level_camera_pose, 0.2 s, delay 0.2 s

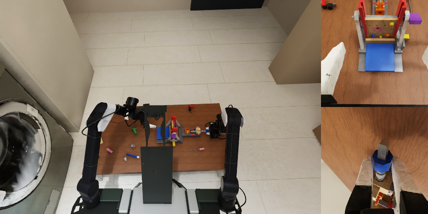R 306 1128 571, -28 88 39, 2 41 -91, 23. L -57 960 572, 89 46 1, 1 0 -100, 100. Camera 1455, -2 82 57, 100 2 0
R576782393472588539502541409023 L486740393589546501501500400100

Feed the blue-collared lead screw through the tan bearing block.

R573782393472588539502541409000 L486740393589546501501500400101
